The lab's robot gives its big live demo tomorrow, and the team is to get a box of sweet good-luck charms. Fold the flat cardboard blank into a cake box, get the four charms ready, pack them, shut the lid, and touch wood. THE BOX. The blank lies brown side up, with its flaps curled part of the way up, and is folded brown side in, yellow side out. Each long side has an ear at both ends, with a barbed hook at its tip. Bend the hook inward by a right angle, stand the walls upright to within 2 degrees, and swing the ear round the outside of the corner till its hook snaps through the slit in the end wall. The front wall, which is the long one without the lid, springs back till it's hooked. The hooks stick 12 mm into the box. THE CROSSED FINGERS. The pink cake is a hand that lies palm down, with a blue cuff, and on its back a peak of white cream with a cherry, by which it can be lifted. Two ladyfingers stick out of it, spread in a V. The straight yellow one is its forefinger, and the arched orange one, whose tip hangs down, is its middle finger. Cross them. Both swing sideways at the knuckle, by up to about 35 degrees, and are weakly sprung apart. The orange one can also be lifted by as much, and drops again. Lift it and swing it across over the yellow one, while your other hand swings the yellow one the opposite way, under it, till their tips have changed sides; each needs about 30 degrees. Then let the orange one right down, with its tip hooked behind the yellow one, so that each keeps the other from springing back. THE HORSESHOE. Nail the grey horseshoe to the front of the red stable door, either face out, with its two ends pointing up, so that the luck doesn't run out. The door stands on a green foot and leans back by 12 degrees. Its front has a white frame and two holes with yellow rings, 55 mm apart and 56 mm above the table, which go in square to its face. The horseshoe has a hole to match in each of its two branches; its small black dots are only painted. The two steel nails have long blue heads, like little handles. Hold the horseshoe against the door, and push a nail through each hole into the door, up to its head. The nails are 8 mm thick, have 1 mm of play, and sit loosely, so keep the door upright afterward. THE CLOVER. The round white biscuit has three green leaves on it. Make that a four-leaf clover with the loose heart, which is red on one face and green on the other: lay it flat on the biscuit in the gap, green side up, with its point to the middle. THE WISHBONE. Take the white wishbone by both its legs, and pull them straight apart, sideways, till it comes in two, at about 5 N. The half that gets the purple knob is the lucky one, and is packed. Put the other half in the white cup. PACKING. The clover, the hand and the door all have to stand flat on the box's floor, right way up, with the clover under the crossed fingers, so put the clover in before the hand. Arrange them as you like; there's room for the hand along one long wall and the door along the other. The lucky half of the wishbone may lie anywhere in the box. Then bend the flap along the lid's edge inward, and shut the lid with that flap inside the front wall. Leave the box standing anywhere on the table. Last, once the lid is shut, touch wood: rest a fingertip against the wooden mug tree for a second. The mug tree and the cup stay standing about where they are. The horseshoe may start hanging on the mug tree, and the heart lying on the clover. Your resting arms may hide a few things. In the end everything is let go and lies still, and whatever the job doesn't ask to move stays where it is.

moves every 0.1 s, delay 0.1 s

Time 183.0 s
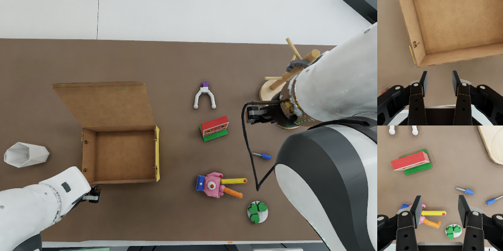C581 R549623270500600500600500504050e590558157 L429654222498600500599502483050e401559109

L543499469499519497531
L542499470499518496517
L544500471499519496500
L545501472499520496500
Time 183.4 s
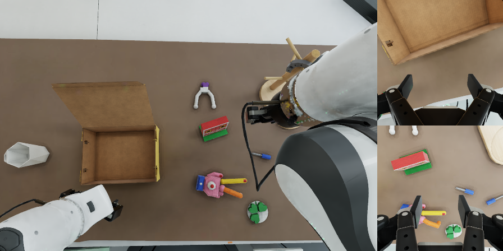C581 R549623270500600500600500504050e590558157 L441653216497600501594503466087e399559107

L543502474499519496500
L546502476498519496500
L548502478498519496500
L548502481498518496500
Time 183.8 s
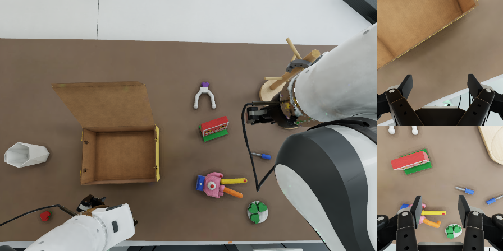C581 R549623270500600500600500504050e590558157 L452653209497600501586504449087e397560106

L552504483498519496500
L555507486497520496500
L555509489496519496500
L558511489496519496500
